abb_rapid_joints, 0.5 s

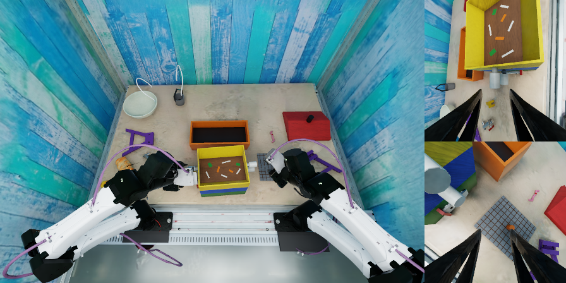R joints 28 39 27 -40 2 -18, 193 -208 105, 56 25 -79, 65 -73 23, 43. L joints -48 40 39 -48 -2 47, 155 144 165, 47 -47 -75, -86 -7 -50, 45. Camera -108 22 852, 49 3 -87, 1 -100 -2
T_ROB_R: MoveAbsJ [28.4,38.7,26.7,-39.9,2.4,-18.4], vmax, fine, tool0;
T_ROB_R: g_MoveTo 43.1;
T_ROB_L: MoveAbsJ [-48.4,39.5,38.9,-47.7,-2.4,46.7], vmax, fine, tool0;
T_ROB_L: g_MoveTo 44.8;

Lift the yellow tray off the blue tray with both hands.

T_ROB_R: MoveAbsJ [30.2,38.1,34.7,-45.5,-5.6,-43.7], vmax, fine, tool0;
T_ROB_R: g_MoveTo 44.2;
T_ROB_L: g_MoveTo 43.6;
